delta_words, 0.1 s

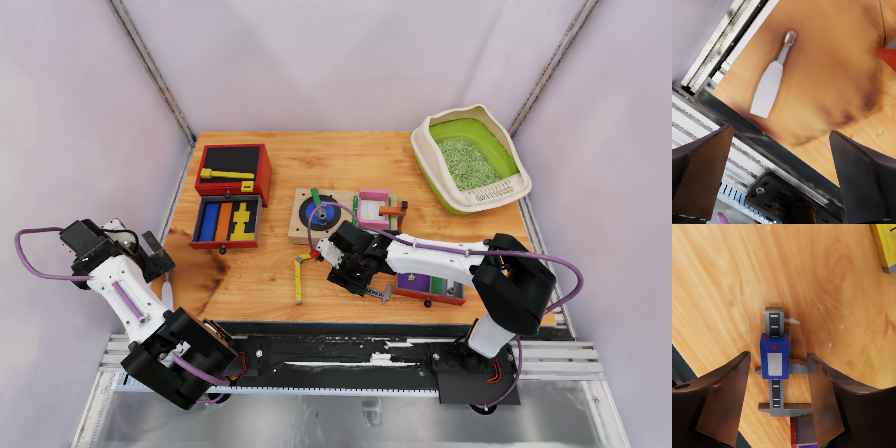R 36 819 299, -35 93 12, 34 0 94, 47. L -459 722 275, -30 88 38, 77 -1 64, 86. Camera 854, -1 86 50, 100 2 0

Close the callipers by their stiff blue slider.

R right 6 down 16 near 6 tipnear 1 tipright 1 close 1 L right 0 open 1
